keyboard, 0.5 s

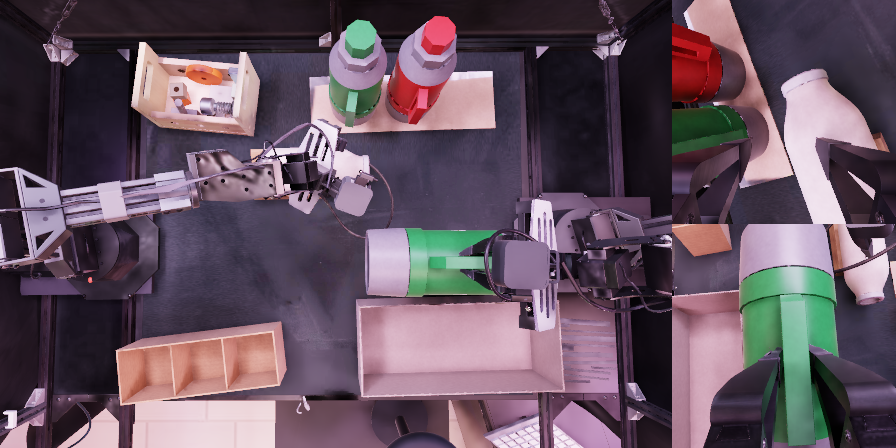R 178 553 -15, -64 77 -1, 0 1 100, 15. L -1 720 169, 47 83 31, -33 49 -81, 49. Camera 857, 0 100 7, 100 0 0

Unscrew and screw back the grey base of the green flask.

R> a4 f4 w4 x15 L> a19 r16 s11 i9 e14 l13 x7
